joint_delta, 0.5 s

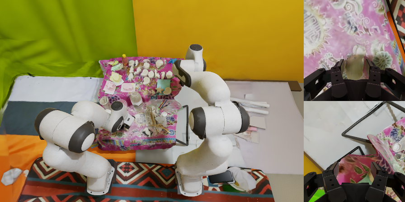R joints 4 5 -2 -117 0 123 89, 567 -283 248, 0 -1 -100, -75 66 -1, 62. L joints -17 -2 -8 -167 -1 166 48, 304 157 48, 0 0 -100, -89 46 0, 44. Camera -130 -44 1231, 48 0 -88, 1 -100 0

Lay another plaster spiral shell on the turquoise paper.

R518523521523492504456508 L492412503493472419522500
